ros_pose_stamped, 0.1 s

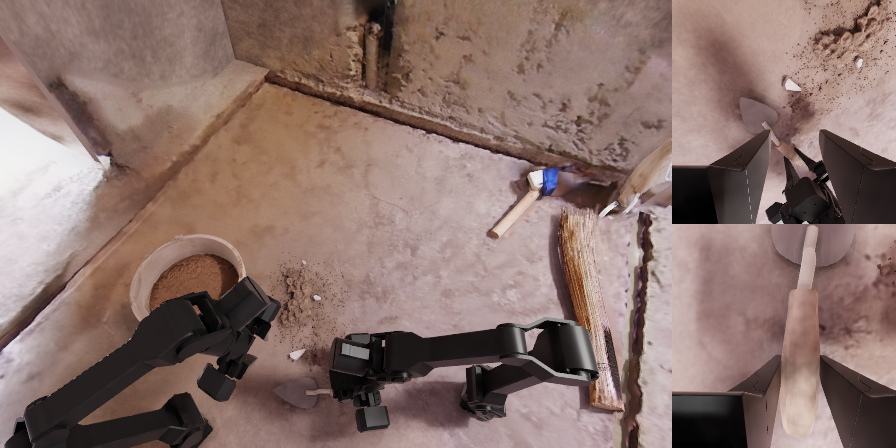R 46 -42 32, -2 33 -95, 100 5 0, 23. L 103 137 196, 15 -27 -95, 78 -56 28, 34. Camera -140 -3 943, 56 -4 -83, -10 -100 -2
right_pose: {position: {x: 0.0455, y: -0.0419, z: 0.0318}, orientation: {x: -0.680, y: -0.715, z: -0.114, w: 0.120}}
right_gripper: {position: 0.0225}
left_pose: {position: {x: 0.1031, y: 0.1366, z: 0.1960}, orientation: {x: 0.884, y: 0.441, z: 0.007, w: 0.155}}
left_gripper: {position: 0.0342}

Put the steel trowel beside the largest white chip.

right_pose: {position: {x: 0.0450, y: -0.0402, z: 0.0298}, orientation: {x: -0.676, y: -0.718, z: -0.114, w: 0.122}}
right_gripper: {position: 0.0000}
left_pose: {position: {x: 0.1063, y: 0.1271, z: 0.1812}, orientation: {x: 0.951, y: 0.279, z: 0.027, w: 0.127}}
left_gripper: {position: 0.0350}
